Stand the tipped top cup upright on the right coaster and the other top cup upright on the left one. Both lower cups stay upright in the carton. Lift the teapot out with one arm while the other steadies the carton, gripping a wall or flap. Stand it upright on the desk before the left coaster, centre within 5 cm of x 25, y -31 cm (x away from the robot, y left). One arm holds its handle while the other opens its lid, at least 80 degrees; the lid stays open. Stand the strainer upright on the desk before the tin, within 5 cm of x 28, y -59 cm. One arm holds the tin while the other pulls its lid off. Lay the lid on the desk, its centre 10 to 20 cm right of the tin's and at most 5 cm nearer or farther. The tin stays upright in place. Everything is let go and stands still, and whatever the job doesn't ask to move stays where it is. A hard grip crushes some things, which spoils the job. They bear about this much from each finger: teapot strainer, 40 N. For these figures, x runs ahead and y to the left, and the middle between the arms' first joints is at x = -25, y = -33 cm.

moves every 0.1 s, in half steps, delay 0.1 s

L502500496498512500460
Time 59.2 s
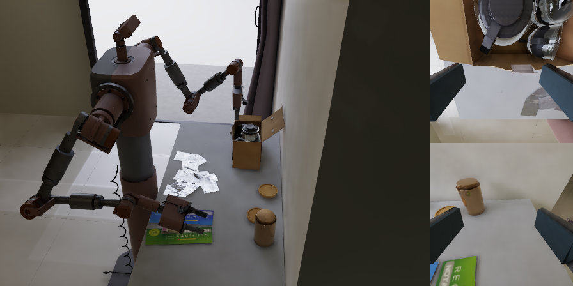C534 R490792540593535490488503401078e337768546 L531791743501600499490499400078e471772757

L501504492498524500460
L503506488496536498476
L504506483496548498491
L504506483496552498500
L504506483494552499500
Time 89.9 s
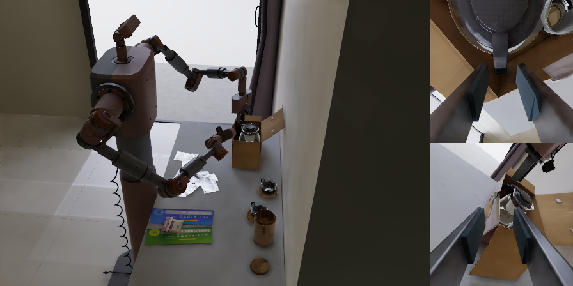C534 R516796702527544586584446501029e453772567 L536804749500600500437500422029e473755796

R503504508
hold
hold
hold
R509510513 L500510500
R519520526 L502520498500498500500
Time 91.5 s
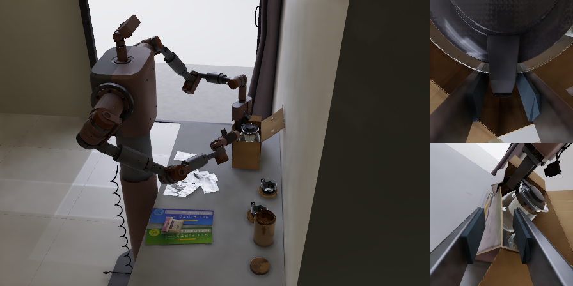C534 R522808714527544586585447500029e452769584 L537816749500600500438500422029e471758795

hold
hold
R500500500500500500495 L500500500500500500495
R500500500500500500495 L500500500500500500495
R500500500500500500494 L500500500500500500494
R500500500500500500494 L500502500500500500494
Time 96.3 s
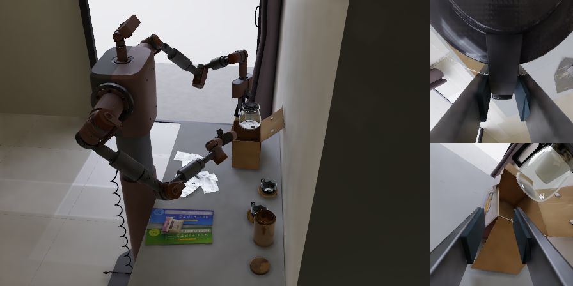C534 R515796692530543585585448497030e442778564 L535781744500600500438500422020e483749789

R483490377512542503500 L479500398500504500490
R487498381515550504500 L476498386
R492506384517554506500 L475498382
R494510384517556508500 L475500382500504500490
R492510384517558510500 L475500382
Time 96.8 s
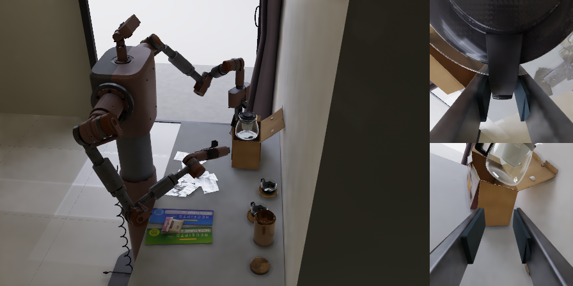C534 R513796661563535569576456452030e409788556 L529781716499600500437500422020e489752770

R492510382517558510500 L475500382500506500490e513512396
R490508386519558508500 L475500380e507510395
R492510384519558508500 L473510382
R490510388519558510500 L476522390
R489510397517552510500 L479536398
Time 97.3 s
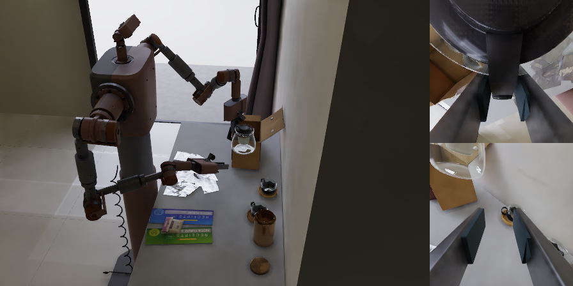C534 R512796634587531538547470417029e374786573 L524782689499600500436500424020e491754749

R490508407515548510500e438446595 L480546404
R493506432513536507500e467462564 L481558414
R495504454504522504500 L482566421e490506459
R498502478502512502500 L482570429e488506461
R499500492 L484570429
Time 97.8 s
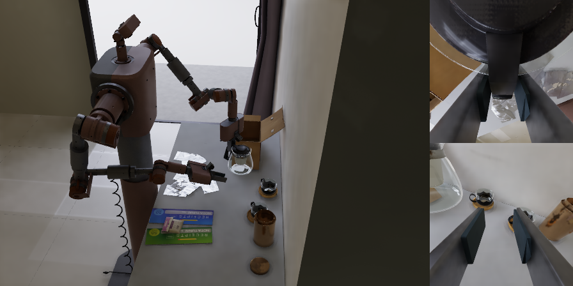C534 R511798615594534510517482403029e360776593 L519798664500600500435500424020e488756732

Re504512479 L485570433
Re507516471 L485568435
L489562457
L494554481
L497542492
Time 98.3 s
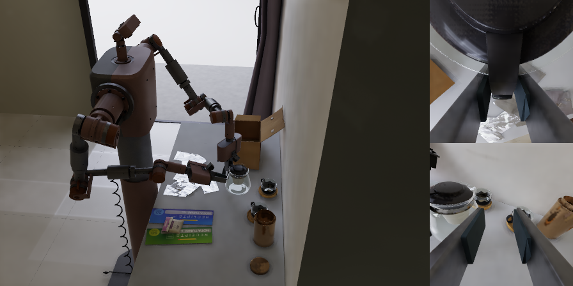C534 R511798615594534510517482403029e360777592 L517813651499600500435500424020e484758724

Re507514473 L500532498
Re507514475 L500516500
L500504500e489508495
L498504502e491508495
L496504502
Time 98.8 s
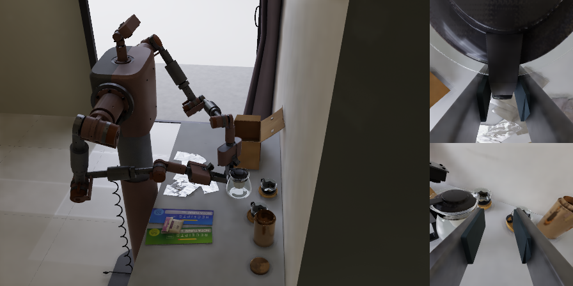C534 R511798615594534510517482403029e360778589 L517817650501600499435500424020e482759723

hold
hold
hold
hold
hold
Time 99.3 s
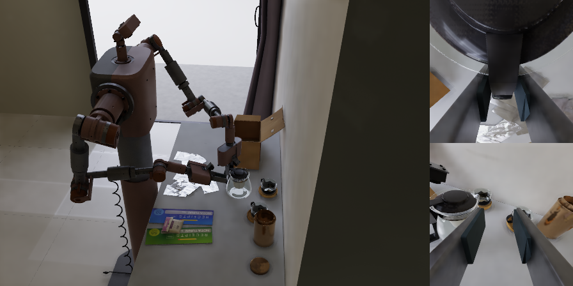C534 R511798615594534510517482403029e361778589 L517817650501600499435500424020e482759723

hold
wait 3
R500500500500500500540 L498502502500502502516
R500500500500500500540 L498502500500502502516
R500500502500500500528 L498504502500500500505
R500500500500500500508
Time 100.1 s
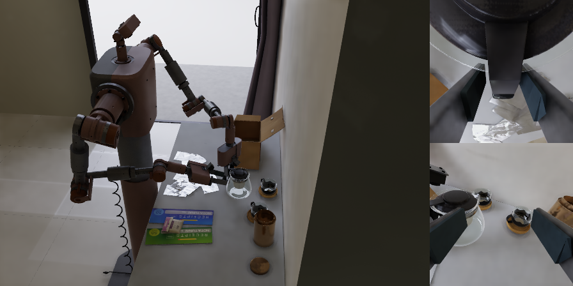C534 R511798615594534510517482403072e361778589 L517818650500600500435500424035e482760723

hold
hold
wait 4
L498502500493500493500
L496504502486500483500
Re506510479 L491510507475500470500
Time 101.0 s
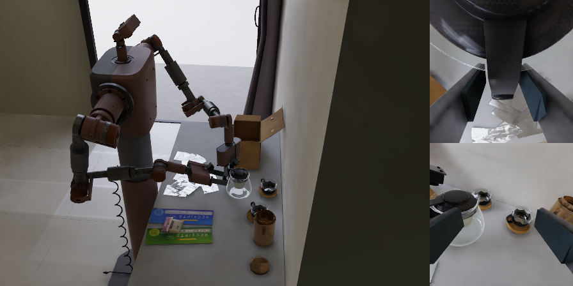C534 R511798615594534510517482403077e361778589 L517818650504600496435499424035e479763727

Re509514473 L489514511468500461500
L485514514463502458500e392590598
L484518518463502458500e361592597
L483518514461498458500
Re511514471 L481520514461500458500
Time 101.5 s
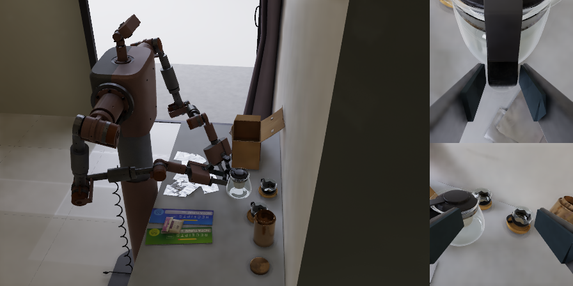C534 R511798615594534510517482403077e362779587 L516820652543582463435500424035e453782751

R506502521502500496500e513510489 L485524514465500457500e343540579
R513502543499498490500 L487526511466500459500e326534549
R517506563503500490500 L487530511466498461500
R520508570503500488500 L489532511468500461500
R520508574503500486500e521490544 L487532511470500465500
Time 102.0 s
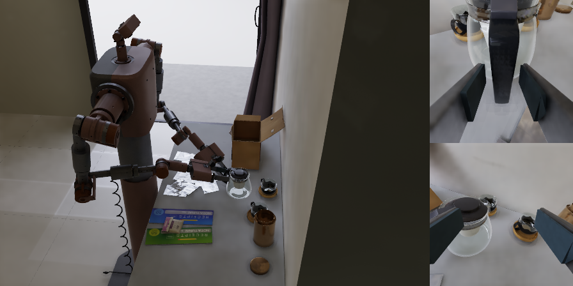C534 R514798625596527511516481403077e364779591 L514823653566547442434499425035e419789762

R520508574505500487500 L489530511472500467500
R517504565495498486500 L496524515481498474500
R513500551495498488500e540522482 L489530513482494486500e435464362
R507496525495498492500e524516481 L495518511488494497500e487486455
R503494508 L498508504494498503500
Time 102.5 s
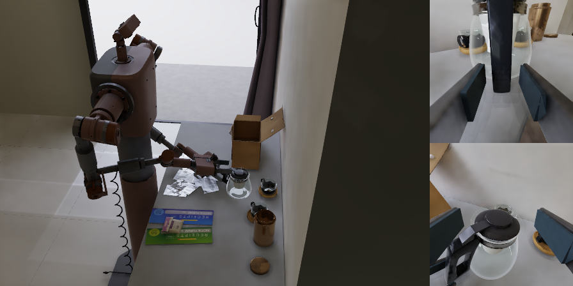C534 R518800640598518511514482403077e371779596 L511829654574518435434501425035e385784731

hold
hold
hold
hold
hold
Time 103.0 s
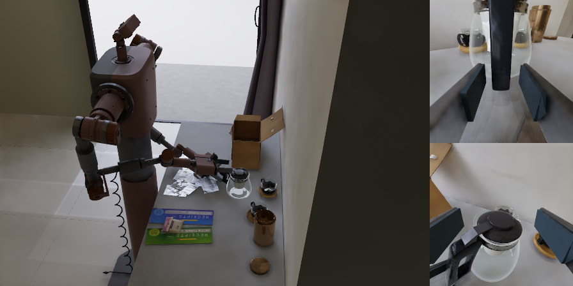C534 R518800641598517511515481403077e371780595 L511829654574517435434499425035e385784731

hold
L500500500500500500466
L500500500500500500466
L500502500500500500483
L500500500500500500483
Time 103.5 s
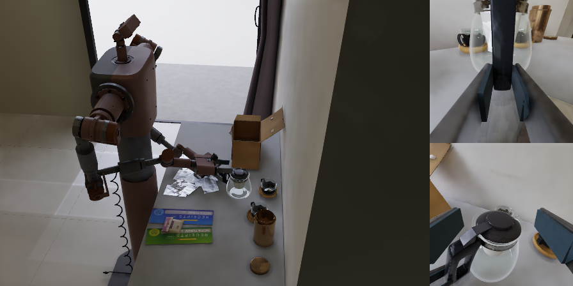C534 R518800640598517511514481403077e373781593 L511829654574517435434499425019e385784731

L500500500500500500482
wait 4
R502518498
R506534495
R504536496e533528450
R500530500e536530444
R500522502
R500518502
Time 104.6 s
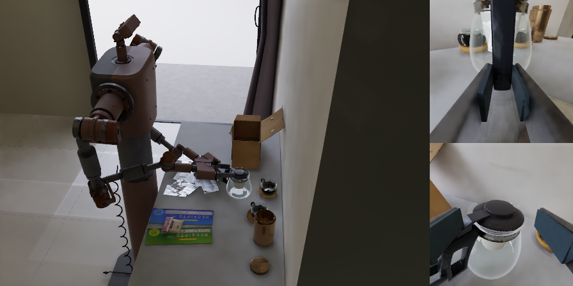C534 R519806640598516511514483402077e377785586 L512829655574517435434499425019e386784730

R502510498e525514469
R505504493e528516463
R507500493
R509500491
R509500491
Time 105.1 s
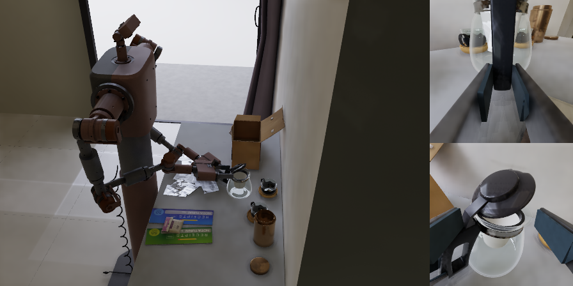C534 R519808640598517512515483403077e382787580 L512829655574517435434499425019e386784730

R507502489e527510471
R505502491e525510471
R505500493
R503502492
R503502492
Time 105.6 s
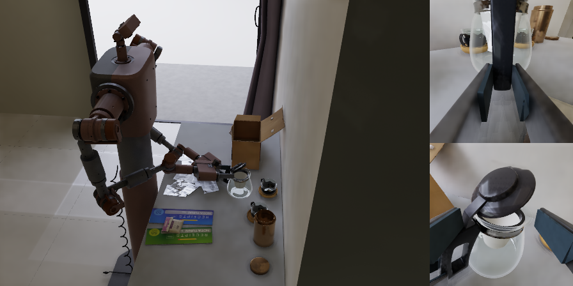C534 R520808640598517513516483403077e386789574 L512829655574517435435499424019e386784730

R503500492
R501502492
R503502492
R503502492
R503502492
R503500494
R503502492
R503502492
R503502492
R505502493498492500500
R510502495498480500500
R515502492500466502500
R517502494500458500500e579512353
R517500494502456500500e613496329
R516502498498452498500
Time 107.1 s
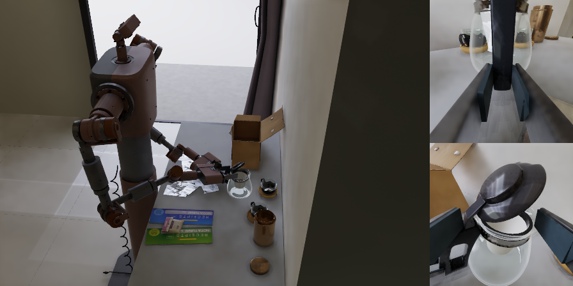C534 R522808641590517539542484411077e395791556 L512829655574517435434499424019e386784730

R505492514498470500500
R493482531496486498500
R480470538498494498500
R468460540
R462462540
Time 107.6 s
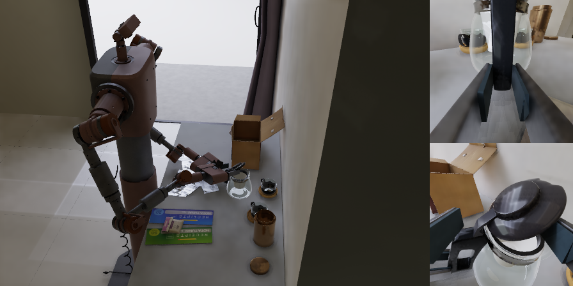C534 R520803646582517555557481420078e411788537 L512829655574517435434499425019e386784730

R462470536
R469484529e469510527
R476490523e469510525
R481496496497500510500
R483498476492502519500
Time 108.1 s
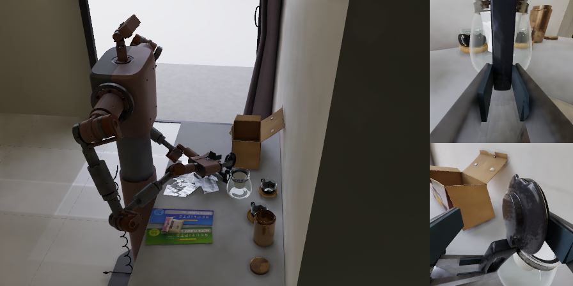C534 R513799653581519556558482421078e409789541 L512829655574517435434499425019e386784730

R480492462489502527500e538484458
R477492450486502536500e540482464
R479490452486504542500
R487486453485508544500
R491482457485508544500
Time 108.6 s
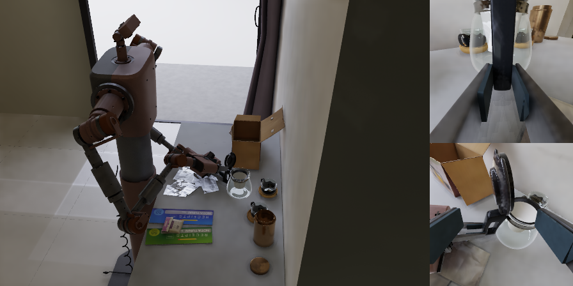C534 R507799641572550548560490421078e420785534 L512829655574517435434499425019e386784730

R494478462487508544500
R497482468488508535500e559488544
R497484476489506529500e545490542
R501490488496504517500
R504494500
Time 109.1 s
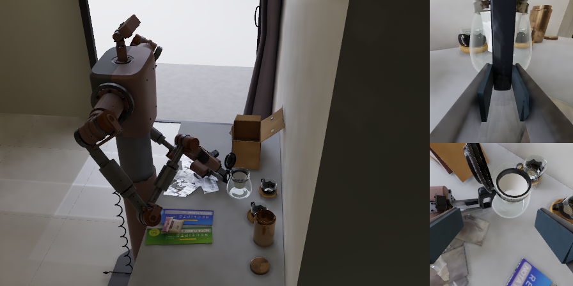C534 R505796633554576537556500417078e434781542 L512829655574517435434499425019e386784730

hold
hold
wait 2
R509500491495506509460
R516498484492514517460
R532494479487524528466
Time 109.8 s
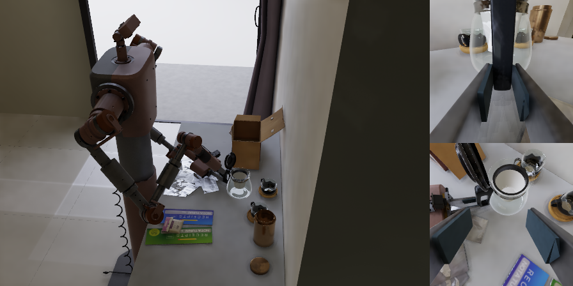C534 R507796631550581531552501415042e440779547 L512829655574517435434499425019e386784730

R541492471482532538482
R545494485484538538493
R544500501490542535500
R540510520495544531500
R538516534499546528500
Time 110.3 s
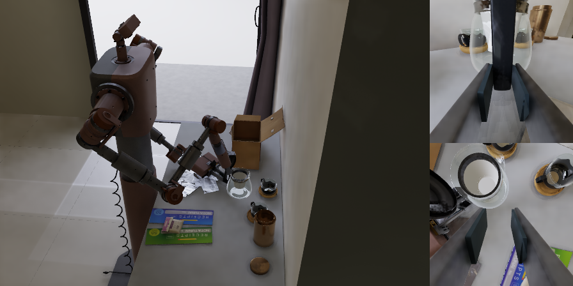C534 R517797627529595509521502402025e455769564 L512829655574517435434499425019e386784730

R534518539501546526500e541448568
R534520541501546526500e543442562
R532520537499542524500
R530518537500542522500
R523512530500532518500
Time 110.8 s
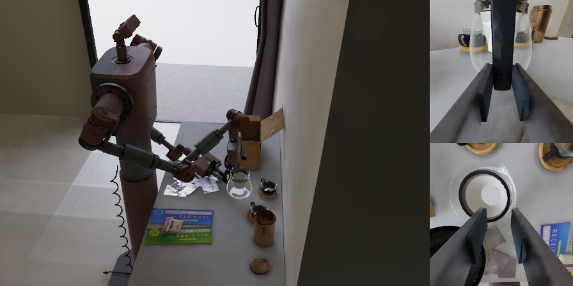C534 R526803637506600500473502404025e465756581 L512829655574517435434499425019e386784730

R514508521499522512500
R509502507501510506500
hold
hold
hold
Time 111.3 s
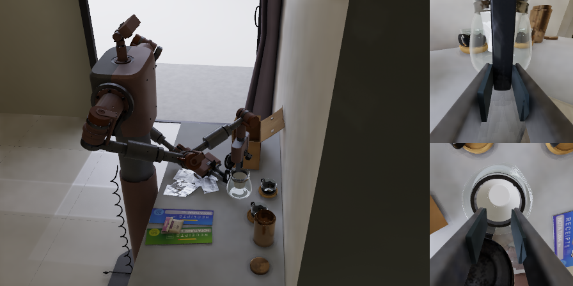C534 R528803640500600501464501407025e470748584 L512829655574517435434499425019e386784730

hold
R504520500
R508540499
R506548499
R504548500
R500542500
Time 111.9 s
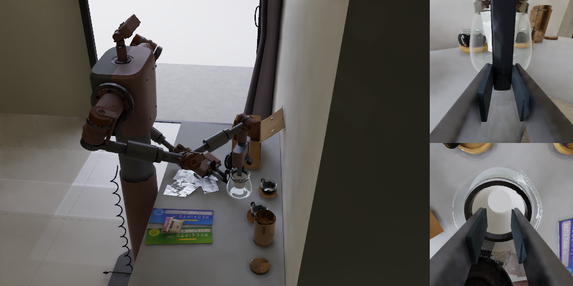C534 R530811639500600501464501407025e470749584 L512829655574517435434499425019e386784730

R500536500
R500520498
R500506498
hold
hold
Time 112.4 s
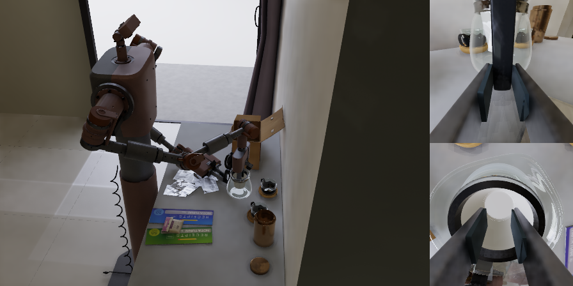C534 R530817639500600501464501407025e469750584 L512829655574517435434499425019e386784730

R500500500500500500514
R500500500500500500514
R500500500498500500507
R500500500500500500507
R500500498500500500507
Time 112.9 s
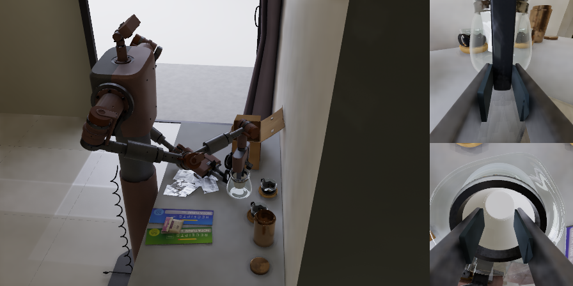C534 R530817640500600501464500407031e470749584 L512829655574517435434499425019e386784730

R500500500500500500507
R500500502500500500507
R500480500500500500507
R500460500500500500507
R500442500500500500507
R502430500500500498507
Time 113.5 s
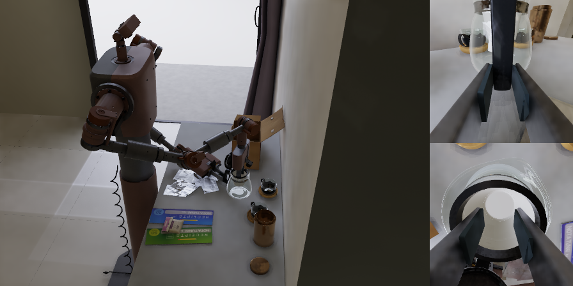C534 R529812640500600500465500406031e471748584 L512829655574517435434499425019e386784730

R502426500500500498507
R502428502500500500507e511478509
R502444502500500500507e507482509
R502458500502500500507
R500476502500500500507
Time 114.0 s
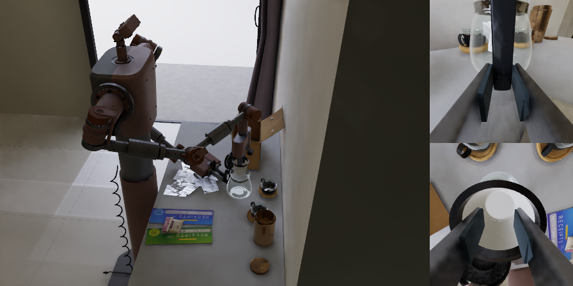C534 R530795639500600500464500407031e474743584 L512829655574517435434499425019e386784730

R500492502500500500507
R500500500500500500507
R500502500500500500507
R500500500500500500507
R498500478500496500507 L500500500500500500516
R497500456500494500507 L500500500500500502516
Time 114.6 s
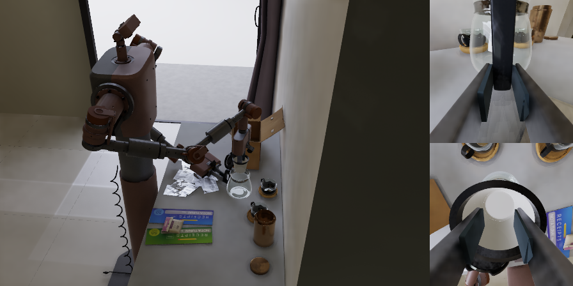C534 R529793639500600501466501406031e474743581 L512829655574517435434499425025e386784731

R496502424500490500507 L500500500500500500509
R494500404500486500507
R495500392500484500507 L487490513e491504543
R494502388500484500507 L470484525e476502563
R492504384500486500507e477536420 L457478531
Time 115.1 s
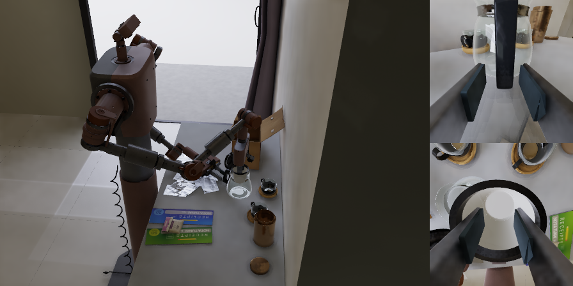C534 R528793615500600500479500402031e473750564 L509827657574517435434499424034e383784736

R494504384500486500507e474534424 L453476535
R495522394502488500507 L461480532
R496540404500490500507 L469484527
R499560418500496500507 L483492514e487496530
R501574434500498500507 L494498503e500500520
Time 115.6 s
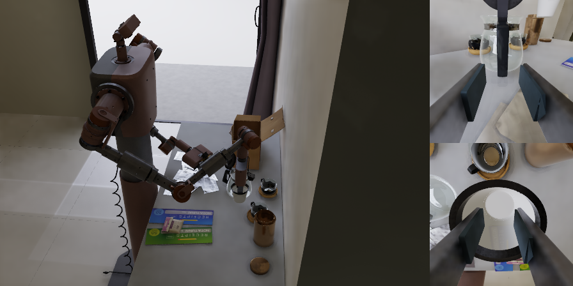C534 R527799591500600501489501401031e467758547 L501823664574517435434500425034e376781745

R500582446500500500507e459538478
R501584452500502500507e463536488
R499576470500502502507
R498568480500500502507
R499554488500500500507
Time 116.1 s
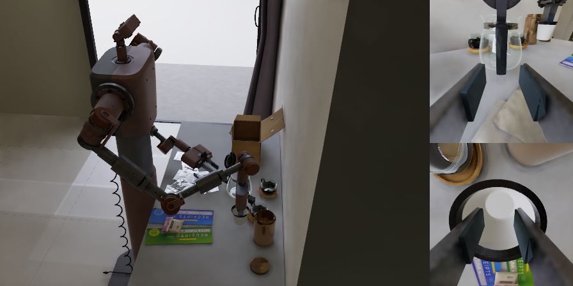C534 R528819579500600501490501401032e458765541 L500823664574517435434499425034e375781747

R500542496500500500507
R498534500500500502507
R498530500500500500507 Le503502512
R498518500500500500507 Le503502512
R498506500500500500507
